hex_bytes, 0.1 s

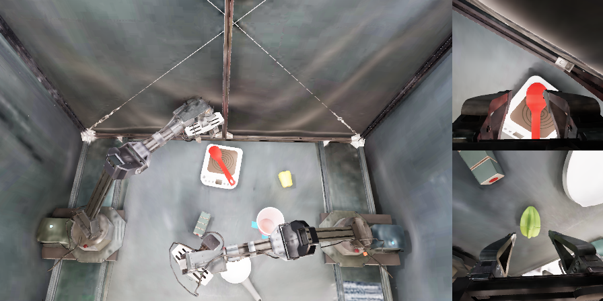R -92 1174 93, -6 100 2, 73 6 -68, 67. L -57 1119 580, -1 100 2, 88 -1 47, 43. Camera 1233, 2 90 42, 100 -2 0

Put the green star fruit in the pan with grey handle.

8067FC8408008008000188008008008008008005D1
